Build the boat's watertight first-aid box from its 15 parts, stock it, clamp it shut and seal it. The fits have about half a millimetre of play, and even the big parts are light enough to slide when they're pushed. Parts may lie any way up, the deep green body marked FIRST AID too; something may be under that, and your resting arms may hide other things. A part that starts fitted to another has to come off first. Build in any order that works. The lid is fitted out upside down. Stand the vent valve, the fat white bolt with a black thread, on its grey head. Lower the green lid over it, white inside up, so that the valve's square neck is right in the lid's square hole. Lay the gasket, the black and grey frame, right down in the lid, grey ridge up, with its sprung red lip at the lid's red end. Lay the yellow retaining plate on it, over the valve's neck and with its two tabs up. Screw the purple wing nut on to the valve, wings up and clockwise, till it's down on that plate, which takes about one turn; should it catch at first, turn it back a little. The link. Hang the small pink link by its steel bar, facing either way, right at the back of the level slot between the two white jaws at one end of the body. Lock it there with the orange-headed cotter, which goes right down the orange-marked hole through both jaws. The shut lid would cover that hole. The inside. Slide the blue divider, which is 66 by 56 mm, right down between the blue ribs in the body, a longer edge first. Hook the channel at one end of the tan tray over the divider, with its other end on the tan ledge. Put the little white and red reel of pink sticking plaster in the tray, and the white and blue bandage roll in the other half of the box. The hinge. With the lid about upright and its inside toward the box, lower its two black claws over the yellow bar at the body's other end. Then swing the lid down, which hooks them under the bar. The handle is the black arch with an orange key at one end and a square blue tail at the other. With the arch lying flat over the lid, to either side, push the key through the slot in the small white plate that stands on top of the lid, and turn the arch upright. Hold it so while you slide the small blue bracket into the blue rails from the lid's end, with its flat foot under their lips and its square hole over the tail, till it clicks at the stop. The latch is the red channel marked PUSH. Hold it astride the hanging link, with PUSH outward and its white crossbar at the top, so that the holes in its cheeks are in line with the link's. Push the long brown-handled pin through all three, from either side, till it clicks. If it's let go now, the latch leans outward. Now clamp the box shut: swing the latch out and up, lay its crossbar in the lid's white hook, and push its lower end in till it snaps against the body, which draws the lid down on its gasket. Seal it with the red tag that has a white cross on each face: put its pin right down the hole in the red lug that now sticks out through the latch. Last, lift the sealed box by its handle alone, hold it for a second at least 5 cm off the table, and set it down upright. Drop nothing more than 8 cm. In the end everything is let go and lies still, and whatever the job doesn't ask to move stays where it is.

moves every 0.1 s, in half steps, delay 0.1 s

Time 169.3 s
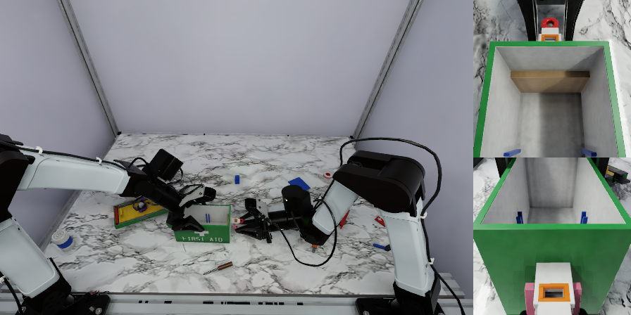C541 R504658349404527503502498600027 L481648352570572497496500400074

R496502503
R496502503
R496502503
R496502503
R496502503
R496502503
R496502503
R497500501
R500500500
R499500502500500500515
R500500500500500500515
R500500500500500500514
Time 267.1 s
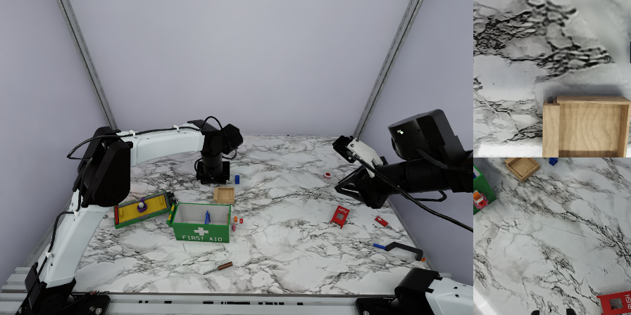C541 R564605340453572550571497571015 L485651386501597525600499500034

R535526488500518500500
R529530494498516499500
R526534497497514496500
R524530496499514497500
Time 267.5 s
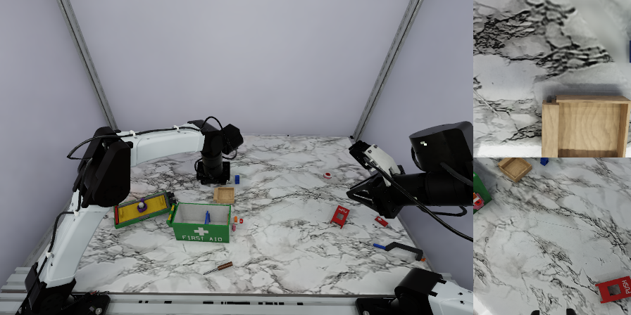C541 R569605337453570554575499566015 L485651386501597525600499500034

R523524498501512498500
R521524497500512500500
R521524497500512500500
R518524500501510498500
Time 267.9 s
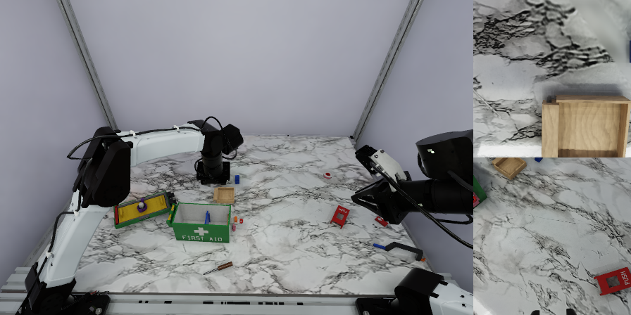C541 R571606335455569556577500563015 L485651386501597525600499500034

R513522504499508497500
R510520507500506496500
R507518508500506496500
R507518508500504496500
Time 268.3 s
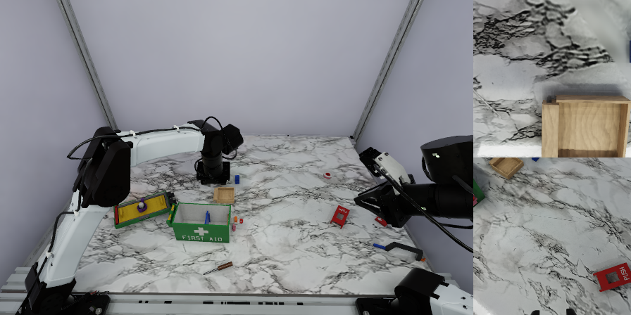C541 R572607334455569557579500562015 L485651386501597525600499500034

R505518507500504496500
R505514509
R503504508
R499498506
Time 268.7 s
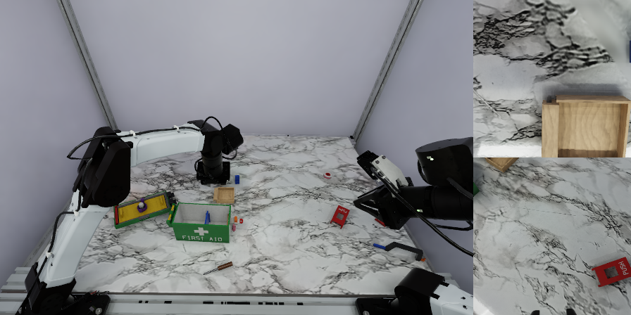C541 R573610334458571557580499561015 L485651386501597525600499500034

R499494506
R497494505
R496494503
R496496503
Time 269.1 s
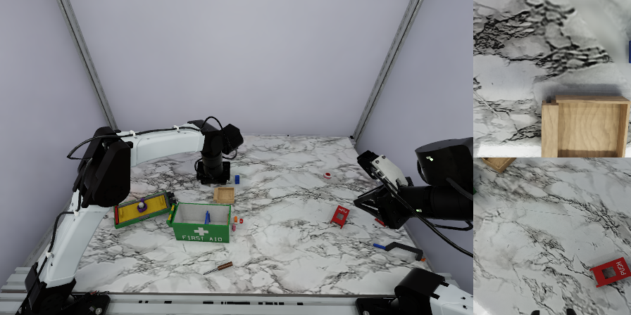C541 R573609335458570558580499560015 L485651386501597525600499500034

hold
hold
hold
hold
